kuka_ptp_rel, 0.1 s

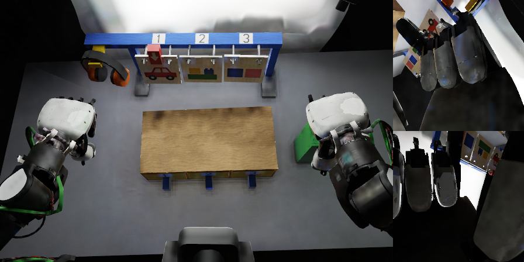R joints 15 -29 21 -51 -64 -22, 341 -212 240, 1 37 -93, -100 7 1, 48, tips 39 111 70, 42 38 76, 26 76 4, 40 74 -8, 53 73 -26. L joints 9 -21 31 66 29 -2, 378 276 212, 6 -48 -87, 100 0 7, 14, tips 37 -93 69, 36 -53 70, 20 -73 12, 33 -72 -2, 47 -71 -16. Camera 145 -4 862, 35 6 -93, -1 -100 -7

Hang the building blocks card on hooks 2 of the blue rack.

END
